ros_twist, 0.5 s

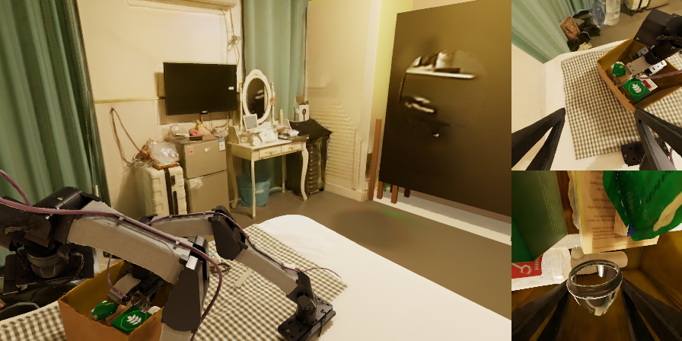R 377 118 89, 14 4 -99, 95 28 15, 64. L 230 340 361, 65 -6 -76, -25 -96 -13, 89. Camera -439 409 772, 68 -66 -32, -69 -72 0

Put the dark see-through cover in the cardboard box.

right_twist: {linear: {x: 0.001, y: 0.001, z: 0.002}, angular: {x: -0.01, y: 0.00, z: 0.03}}
right_gripper: {position: 0.077}
left_twist: {linear: {x: 0.000, y: 0.000, z: 0.000}, angular: {x: 0.00, y: 0.00, z: 0.00}}
left_gripper: {position: 0.090}
